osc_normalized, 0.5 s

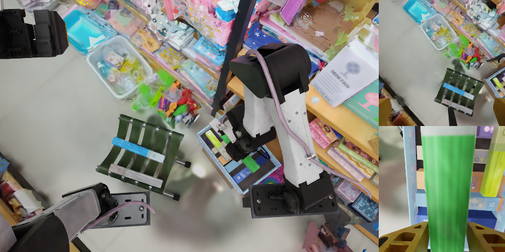R 177 -150 -204, 6 4 -100, 60 -80 1, 32. L 275 277 326, 52 1 -85, 0 -100 -1, 93. Camera -2 27 704, 28 -2 -96, -6 -100 0

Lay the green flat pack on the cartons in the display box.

[-0.032, -0.085, -0.202, -0.012, -0.001, -0.091, 0.43, 0.000, 0.000, 0.000, 0.000, 0.000, 0.000, -1.00]
